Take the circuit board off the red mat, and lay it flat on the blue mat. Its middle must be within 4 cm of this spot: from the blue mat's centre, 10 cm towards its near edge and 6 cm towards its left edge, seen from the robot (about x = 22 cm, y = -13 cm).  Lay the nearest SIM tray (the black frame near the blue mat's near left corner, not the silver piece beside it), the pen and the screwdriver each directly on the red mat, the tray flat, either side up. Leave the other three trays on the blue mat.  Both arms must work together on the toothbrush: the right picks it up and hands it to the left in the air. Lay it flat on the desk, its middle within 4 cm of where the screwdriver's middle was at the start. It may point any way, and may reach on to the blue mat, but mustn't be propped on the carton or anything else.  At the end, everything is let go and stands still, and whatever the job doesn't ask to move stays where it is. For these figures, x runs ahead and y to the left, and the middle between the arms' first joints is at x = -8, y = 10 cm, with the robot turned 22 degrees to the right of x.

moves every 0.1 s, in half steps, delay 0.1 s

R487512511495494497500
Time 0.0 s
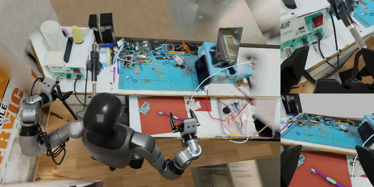C570 R548700300483525595599502517082e535716237 L414705331546559566582499443082e394691262

R473526522490486493500
R461542536482478488500
R454550544479472484500
R463542535482478488500
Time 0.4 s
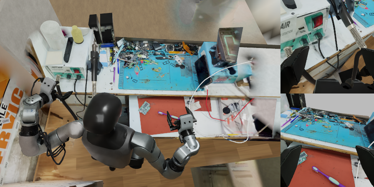C570 R544705304477532592597500525082e536716238 L414705331546559566582499443082e394691262

R463546535483478489500
R462552537482476486500
R466546534484478487500e518482509
R462550529482478488500e521478511
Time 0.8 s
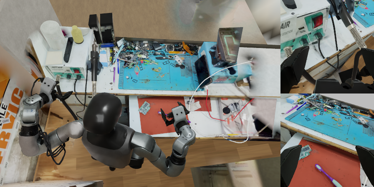C570 R537713311467544584592497538082e539715240 L414705331546559566582499443082e394691262

R456554531480476487500
R459546526482478491500
R457550520482478488500
R455556517480478487500
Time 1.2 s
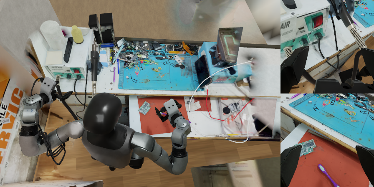C570 R531721315460555573586496550082e543712244 L414705331546559566582499443082e394691262

R458550514483480489500
R457552509482480488500
R452556506480478487500e522478539
R457548504482480488500e521476536
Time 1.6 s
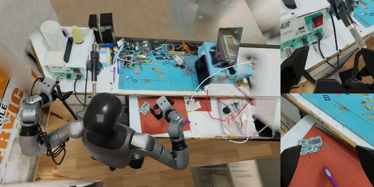C570 R523730318456566561579496561082e546710249 L414705331546559566582499443082e394691262

R452554497479480489500
R451554499481480490500
R455550494481480490500
R462548491482484491500
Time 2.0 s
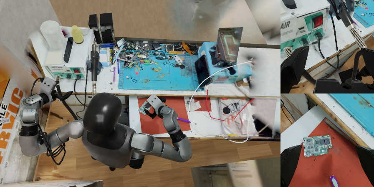C570 R515739319455575548570497571082e549707257 L414705331546559566582499443082e394691262

R472542494484488492500
R476536498487490491500
R482530500490492493500
R489520499494494494500
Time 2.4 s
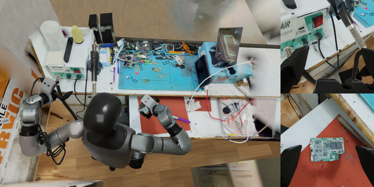C570 R510745318454581537564501577082e550708265 L414705331546559566582499443082e394691262

R496516500
R498512504
R499508506e502492501
R499508506e504492500
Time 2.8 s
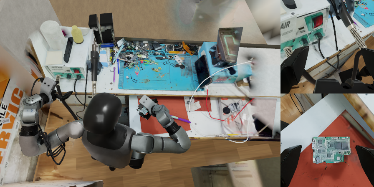C570 R509749317455583534563502578082e549709266 L414705331546559566582499443082e394691262

R497508505
R494506506
R497506505
R499500506
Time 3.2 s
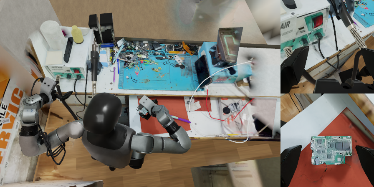C570 R509751317455583534563502578082e549709266 L414705331546559566582499443082e394691262

R499496506
R499494506
R499494506
R500494504
R500496504
R500496504
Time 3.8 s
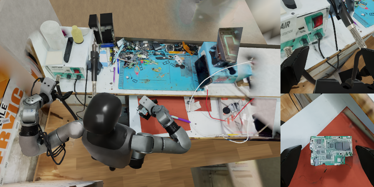C570 R509752318455583534563502578082e549709266 L414705331546559566582499443082e394691262

R501496503
hold
hold
hold
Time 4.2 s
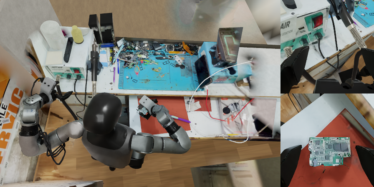C570 R509751318455582535563501578082e549709266 L414705331546559566582499443082e394691262

hold
R498508499498496499500
R498516499498492499500
R500522500498492499500
R503522499
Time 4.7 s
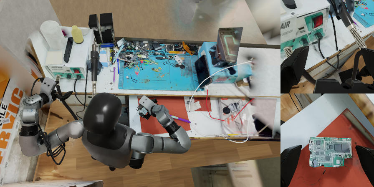C570 R508753318455582534561501579082e549709266 L414705331546559566582499443082e394691262

R500514500
R500508500
R499506497500500500482
R499506497498500499482
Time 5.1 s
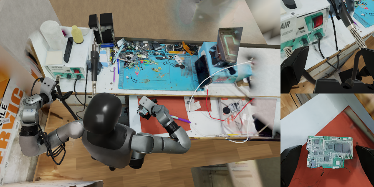C570 R509754318454582534560500580079e549709266 L414705331546559566582499443082e394691262

R499506497497500501489
R500506496497500501493
R499506497497500501493
R499504497497502501493
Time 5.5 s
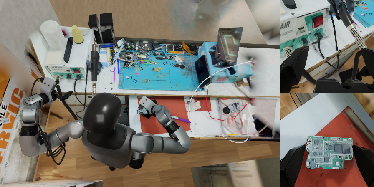C570 R509754318454582534559500581071e549709266 L414705331546559566582499443082e394691262

R499486497
R499466497
R499436497
R499416502
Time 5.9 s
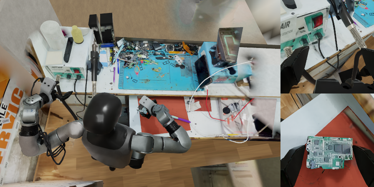C570 R509751318455583533560501580071e550708267 L414705331546559566582499443082e394691262

R498442499
R499472497
R499494497
R499496502
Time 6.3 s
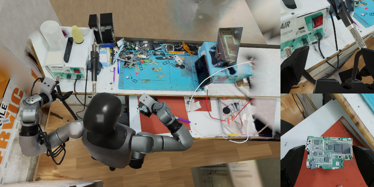C570 R509743318454583533560501580071e551705269 L414705331546559566582499443082e394691262

R501496503
R501496503
R501496503
hold
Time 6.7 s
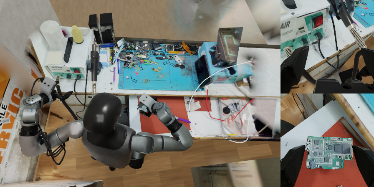C570 R509743318454583533560501580071e551705269 L414705331546559566582499443082e394691262

hold
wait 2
R504478514
R508458527499504502490
R517458550497508501490
